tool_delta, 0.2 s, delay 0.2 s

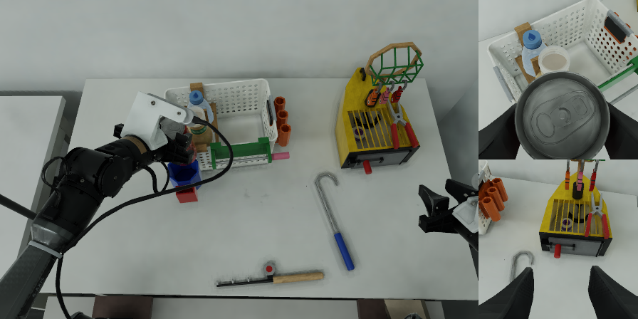R 323 587 226, -15 58 80, 98 0 19, 41. L -141 588 347, 28 69 67, 91 2 -41, 57. Camera 854, -2 90 44, 100 3 0

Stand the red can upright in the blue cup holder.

R500500500500500500501 L476500524501500500488
